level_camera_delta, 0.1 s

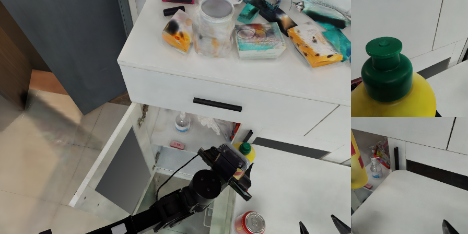R 348 609 53, -18 32 93, 98 2 18, 84. L 173 581 216, 73 22 65, 67 0 -75, 61. Camera 788, 0 86 51, 100 0 0

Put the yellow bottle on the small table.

R500500500500500500501 L536503487500511500484
